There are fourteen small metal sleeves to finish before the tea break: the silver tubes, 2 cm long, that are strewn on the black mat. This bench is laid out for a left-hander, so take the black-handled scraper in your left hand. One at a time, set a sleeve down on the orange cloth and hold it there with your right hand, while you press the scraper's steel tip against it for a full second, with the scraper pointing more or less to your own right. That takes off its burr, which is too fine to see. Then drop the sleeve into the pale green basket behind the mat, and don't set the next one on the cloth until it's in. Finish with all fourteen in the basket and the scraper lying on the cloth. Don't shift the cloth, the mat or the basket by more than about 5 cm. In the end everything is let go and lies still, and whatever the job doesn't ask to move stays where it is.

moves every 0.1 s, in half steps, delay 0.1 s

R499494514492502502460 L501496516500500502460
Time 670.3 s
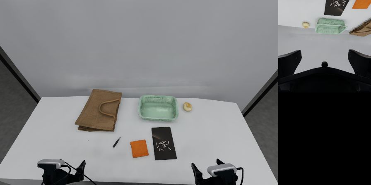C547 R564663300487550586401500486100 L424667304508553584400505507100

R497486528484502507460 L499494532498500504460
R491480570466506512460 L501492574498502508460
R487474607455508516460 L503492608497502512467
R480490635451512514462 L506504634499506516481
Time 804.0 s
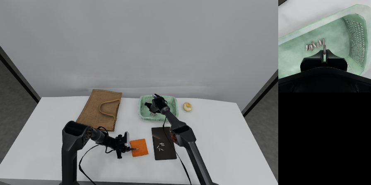C547 R520734413488594533412475540004 L479739344560580505494498600013

R513504513
R513494511
R512494509
R512494509
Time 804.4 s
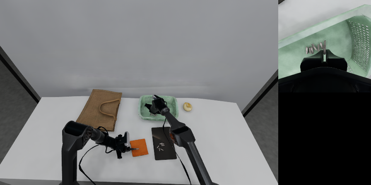C547 R519736414488594533412475539004 L479739344561579505494499600013

R514494509
R512496507
R508498504
R504498502
hold
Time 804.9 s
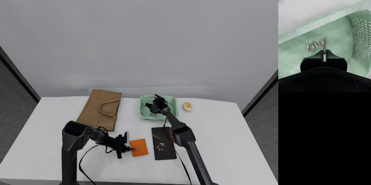C547 R521736415488593534412475539004 L479739344561579505494499600013

hold
hold
R500500500500500500514
R500500500500500500512
R500498500500500500508
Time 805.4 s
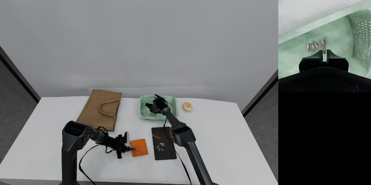C547 R521736415488593534411475539010 L479739344561579505494499600013

hold
hold
hold
R502482496
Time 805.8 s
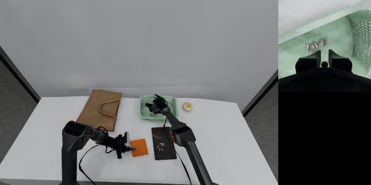C547 R521736415488593534411475539015 L479739344561579505494499600013

R502464494
R509436474494512502500
R516416453490522506500
R530434409480540509500
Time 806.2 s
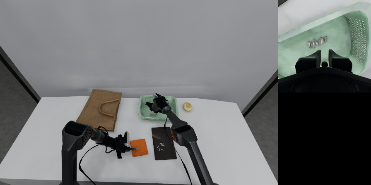C547 R522729413488594533412475541015 L479739344561579505494499600013

R540460376474552511500
R549496354468566511500
R551518343466576510500
R551534339466582508500
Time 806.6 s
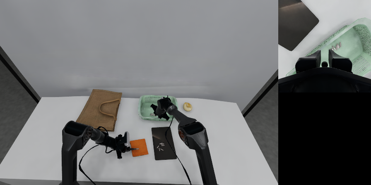C547 R529722392492597521430480568015 L479739344561579505494499600013

R551542339468584503500
R547552350472576499500
R543560358476568497500
R531560394482550497500
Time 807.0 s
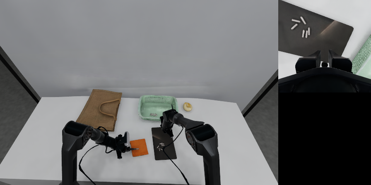C547 R539729365497600505468495594015 L479739344561579505494499600013

R521560425488536497500
R508546462494520498500
R501540478496512498500
R499530486496506498500
